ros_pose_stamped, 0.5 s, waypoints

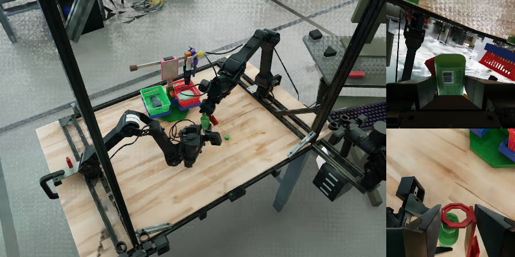R -49 -52 165, 32 46 -83, 59 -78 -21, 32. L -85 -44 97, 58 -81 1, 77 55 -32, 38. Camera -791 462 1036, 57 -36 -74, -53 -85 0
right_pose: {position: {x: -0.0488, y: -0.0520, z: 0.1649}, orientation: {x: -0.916, y: -0.275, z: -0.230, w: 0.182}}
right_gripper: {position: 0.0322}
left_pose: {position: {x: -0.0853, y: -0.0442, z: 0.0965}, orientation: {x: 0.216, y: 0.670, z: -0.421, w: 0.571}}
left_gripper: {position: 0.0378}

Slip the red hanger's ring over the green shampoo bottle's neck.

right_pose: {position: {x: -0.0537, y: -0.0483, z: 0.1605}, orientation: {x: -0.920, y: -0.258, z: -0.239, w: 0.175}}
right_gripper: {position: 0.0000}
left_pose: {position: {x: -0.0862, y: -0.0450, z: 0.0961}, orientation: {x: 0.216, y: 0.671, z: -0.421, w: 0.570}}
left_gripper: {position: 0.0000}
